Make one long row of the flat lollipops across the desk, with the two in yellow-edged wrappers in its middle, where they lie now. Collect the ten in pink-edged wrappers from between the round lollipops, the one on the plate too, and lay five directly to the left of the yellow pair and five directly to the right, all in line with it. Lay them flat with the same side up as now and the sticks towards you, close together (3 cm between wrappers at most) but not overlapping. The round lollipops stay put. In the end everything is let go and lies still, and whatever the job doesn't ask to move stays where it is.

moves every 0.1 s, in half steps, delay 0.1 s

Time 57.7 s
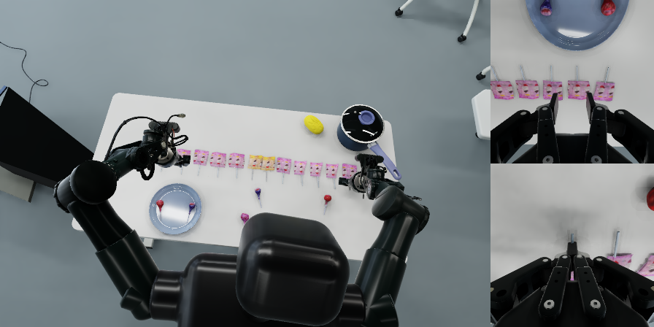C568 R607817357505595530401502510002e601704300 L446775357501598519600501492039e422672301

hold
R500500500500500500539 L490504508
R500500500500500500539 L478506513502500500500
R498472500500500500529 L465508518520500501500
R499444498502498500510 L461508519535500498500
R501412494506496499500 L463510508530498497500
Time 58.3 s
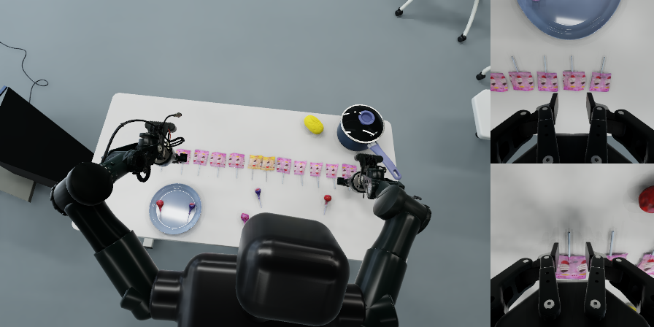C568 R606814357504595530400501509039e602701300 L442776362501596529600502491039e420673300

R499396485507496497500 L468510507523498497500
R493402484507498497500 L474508506513498499500
R493416486507498497500 L477508503
R497438487 L486504505
R498452489502498500500e519466472 L491502502
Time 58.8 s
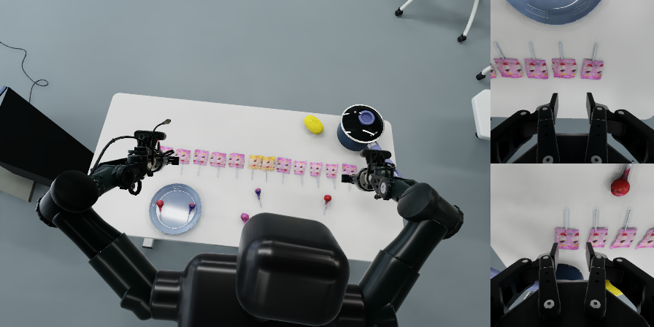C568 R603791352504594534400502506040e607681294 L436778364502590543600501492039e413674296

R502476492e517484481 L496500499
R502492499 L496500499
R504498499 L496500499
L496500501
hold
hold
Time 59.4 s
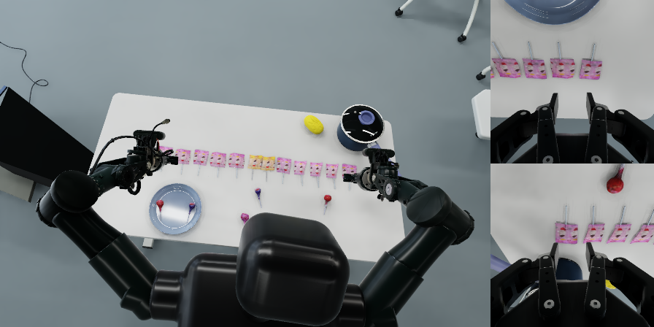C568 R603788352503594535400501506040e609677291 L436778364502590543600502492039e413675296

hold
hold
hold
hold
hold
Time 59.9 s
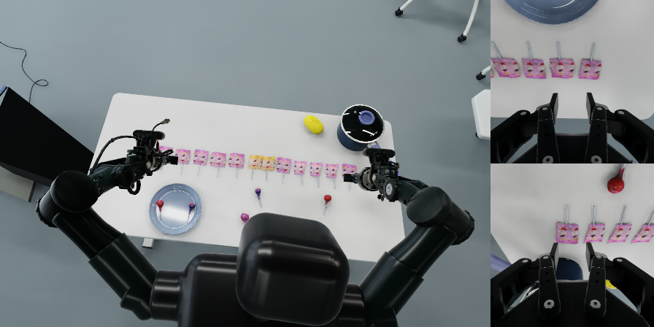C568 R604788352503594535400502506040e609677291 L436778364502591542600502492039e413675296

hold
hold
hold
hold
hold
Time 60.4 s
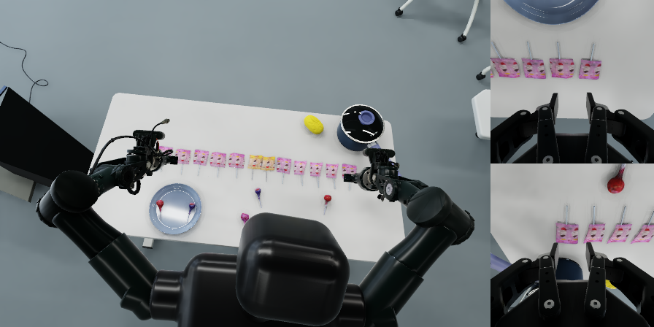C568 R604788352503594535400502506040e609677291 L436778364502591542600502492039e413675296

hold
hold
hold
hold
hold
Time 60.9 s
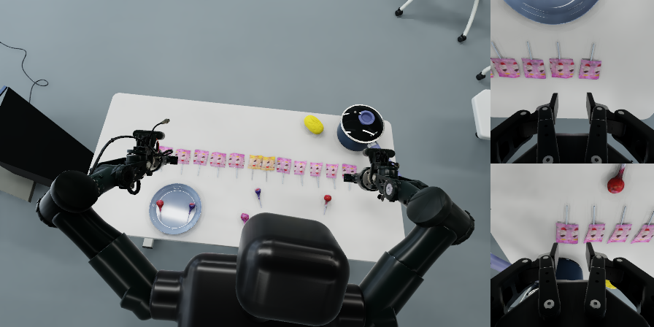C568 R604788352503594535400502506040e609677291 L436778364502591542600502492039e413675296

done
